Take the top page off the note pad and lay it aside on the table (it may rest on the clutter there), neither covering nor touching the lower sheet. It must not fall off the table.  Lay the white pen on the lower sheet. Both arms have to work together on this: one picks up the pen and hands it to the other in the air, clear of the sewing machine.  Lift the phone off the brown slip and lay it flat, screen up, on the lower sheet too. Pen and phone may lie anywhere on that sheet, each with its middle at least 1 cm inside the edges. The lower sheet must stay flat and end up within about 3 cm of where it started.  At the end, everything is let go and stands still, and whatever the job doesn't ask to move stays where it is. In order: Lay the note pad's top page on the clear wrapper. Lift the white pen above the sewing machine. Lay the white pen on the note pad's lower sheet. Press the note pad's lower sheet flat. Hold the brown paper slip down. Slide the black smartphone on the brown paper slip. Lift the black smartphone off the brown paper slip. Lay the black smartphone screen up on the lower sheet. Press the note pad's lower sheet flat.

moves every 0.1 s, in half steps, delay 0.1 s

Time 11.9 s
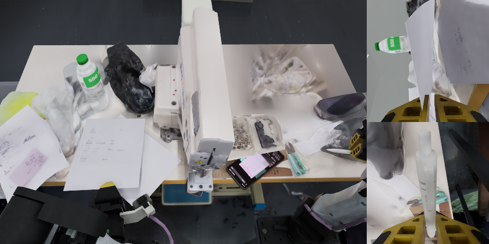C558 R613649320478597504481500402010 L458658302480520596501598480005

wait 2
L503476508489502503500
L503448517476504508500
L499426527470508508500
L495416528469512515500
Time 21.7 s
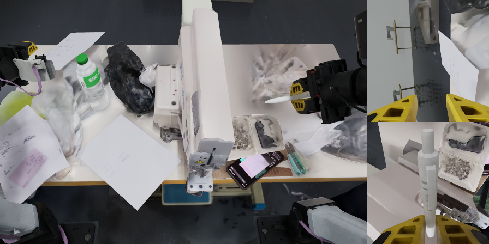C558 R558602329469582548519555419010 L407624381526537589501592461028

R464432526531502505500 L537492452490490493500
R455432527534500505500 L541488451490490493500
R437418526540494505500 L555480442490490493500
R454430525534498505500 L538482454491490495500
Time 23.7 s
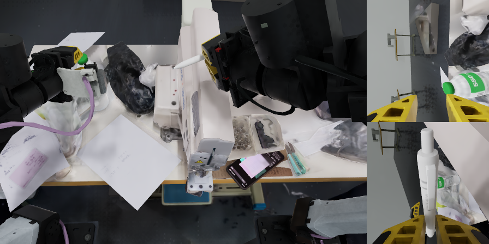C558 R509574329451547573535588467010 L452601350532538587503591459028

R469440509523502514500 L512454462505486489500
R496450510517504514500 L516456460505486489500
R502450507514504514500 L533450451505492489500
R502454507513504512500 L516456463505490489500
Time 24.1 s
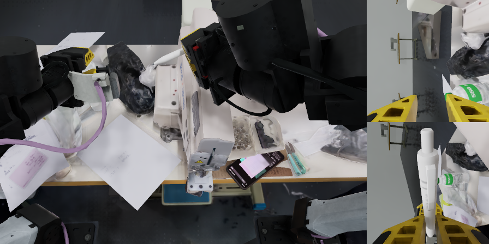C558 R505572330450544575535589472010 L461595344536535586505592461028

R502456504513502512500 L506454464507486487500
R502462504509502511500 L510454463508488486500
R501474501506502508500 L527446451510492484500
R504482498503500506500 L510452466508490486500
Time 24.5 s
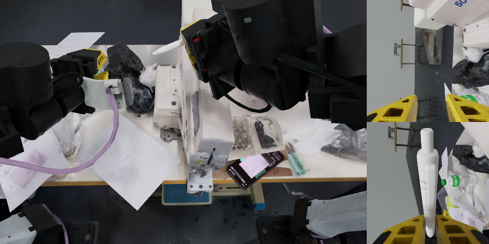C558 R505568331449539577531591475010 L467591338539532587506593463028

R501494499 L506450470508488483500
L509454470508488483500
R500502497 L527448457508494483500
R500504497 L512456470507494484500
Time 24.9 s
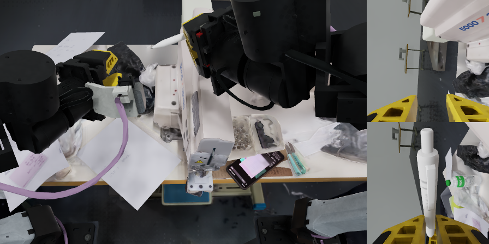C558 R505566331449536578529593476010 L477584330545526586510594467028

R500504497 L508450474507490481500
R500504497 L511448471508490480500
R500504497 L526442461509494479500
R500506497 L514450474509494479500
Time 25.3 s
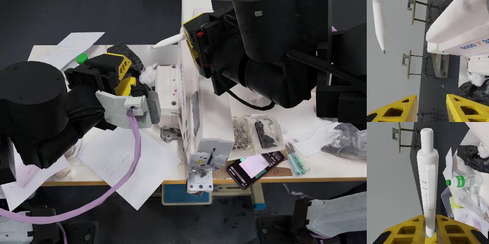C558 R505566331449536578529593476010 L482579324548522585512594469028

R499506499 L501450484508490477500
R499506499 L498452487507490479500
R499506499 L501452484507492479500
R499506499 L502456486505492480500
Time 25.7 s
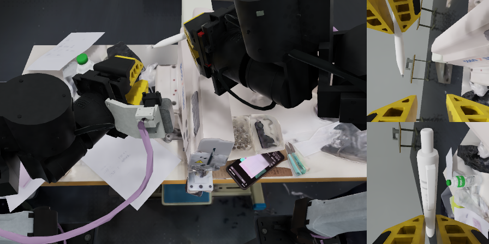C558 R505566331449536578529593476010 L488575320551517584515595472028

R499506499 L496462490504492482500
R499506499 L491462495502492483500
R500506500 L490466496504492484500
R500506500 L490466496504492484500
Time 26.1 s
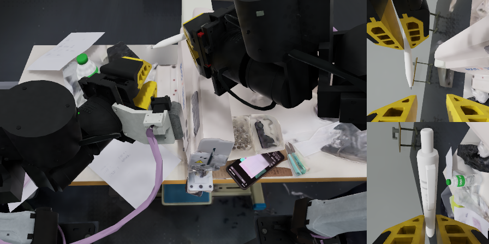C558 R505566331448536577529593476010 L491573317552513584518595474028

R500504500 L491468495502494486500
R500504500 L491470495502494486500
L487472499501492487500
L483476503501492487500
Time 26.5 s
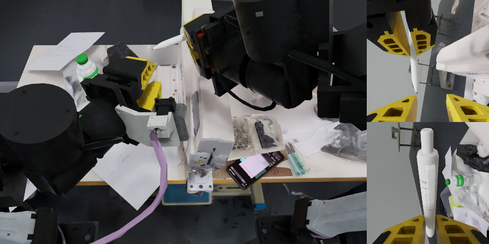C558 R505566330448537577530592476010 L493571315553511584520595475028

L482478505501492490500
L480478506501492490500
L480480506501492490500
L482480505501494490500
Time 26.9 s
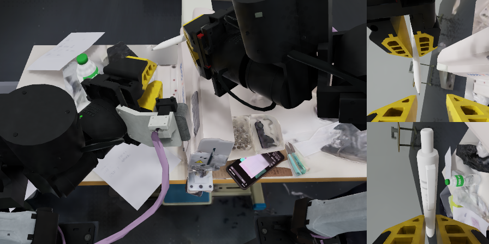C558 R505567330448537577530592476010 L493570315553511584521595475028

L483482503501494490500
L484486502500496492500
L487488502500498494500
L492494500
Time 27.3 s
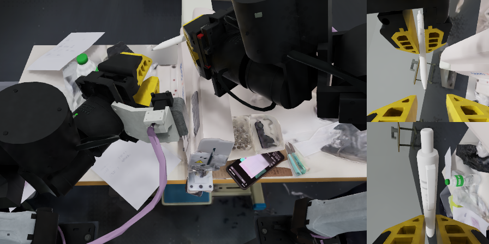C558 R505567330448537577530592476010 L491568316551509586524594476028

hold
L501504499
L503506500
L503506500
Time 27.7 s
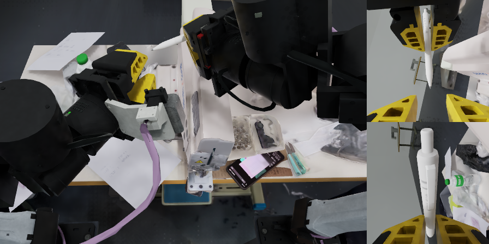C558 R505567330448537577530592476010 L490567315551508586526594476028

L503506500
L504506498
L503506500
L503506500
L503506500
L504506498
L518504525
L532502553
L534500552
L536492543
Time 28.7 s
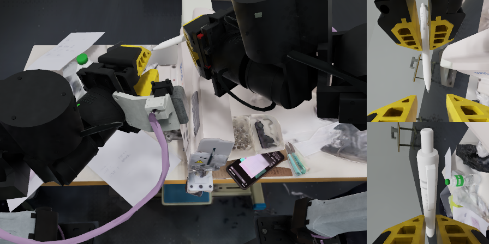C558 R505567330448537577530592476010 L492569321548510587525594476028

L532482533504508496500
L531474535504508493500
L529478539506504494500
L525482523504506496500
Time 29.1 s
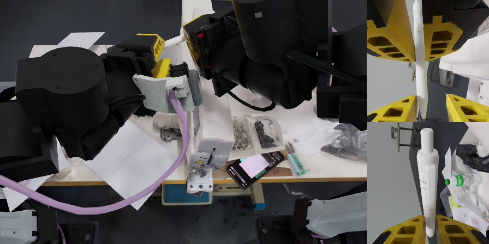C558 R505567330448537577530592476010 L497570328549511587525593474028

L516482510504506496500
L509480503504504496495
L507480501506504497495
L504482501504502498492
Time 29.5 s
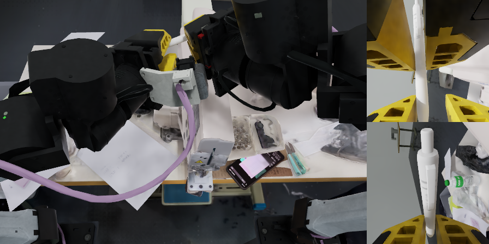C558 R506567331449537578530592476010 L498570329550510586525593474025

L504484501504502498492
L503488503503502500492
L503492503501500499492
L501496501501500499494
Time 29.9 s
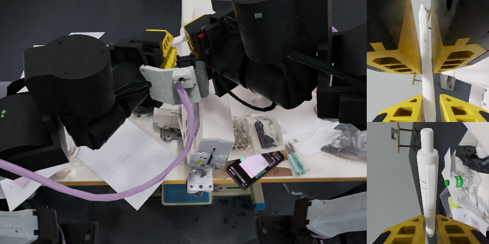C558 R506567331449537578530592476010 L498569329551509586525594475013

L501498501501500499495
L501500501500500500495
L501500501500500500495
L501500501500500500495
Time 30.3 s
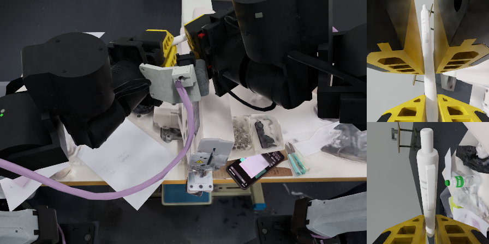C558 R506566331449537578530592476010 L498568330551509586525594476009

L501500501500500500506
hold
R497502500500500500514
R497502500500500500508
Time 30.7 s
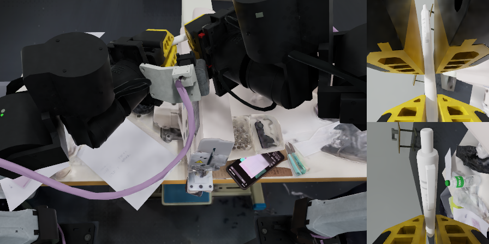C558 R506566331449537578529592476013 L499568330551508585525594476009

hold
R497504500
R497504500
R497504500
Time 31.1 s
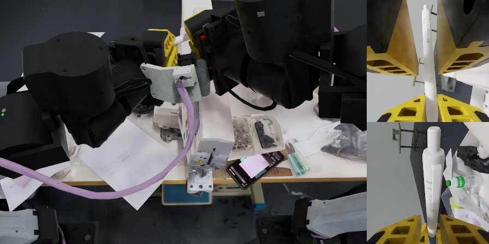C558 R506566331449536578529593476018 L499568330552508585525594476009

R497504500
R497504500500500497517
R497504500500500497517
R497504500500498497510
R496504499
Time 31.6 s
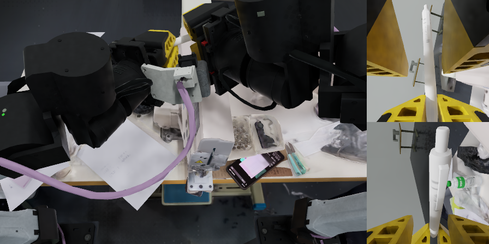C558 R506566331449536578529593476034 L499568329552509585524594475009

R496504499
R497504497
R515494476
R531486453
R538482445
R553494456489498500510 L465506497494492492500
